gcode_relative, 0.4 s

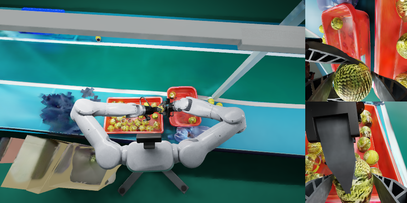R 333 -75 161, 12 71 -70, 99 -6 12, 54. L 333 -69 160, 18 -79 -59, 10 61 -79, 54. Camera -14 -18 1310, 34 0 -94, -3 -100 -1

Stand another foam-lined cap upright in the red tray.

T1 G91 G1 X0.4 Y-4.1 Z-0.4 A-0.2 B-0.1 C-0.1 S66.5
T2 G91 G1 X0.7 Y1.0 Z0.5 A-0.2 B0.1 C0.0 S24.7
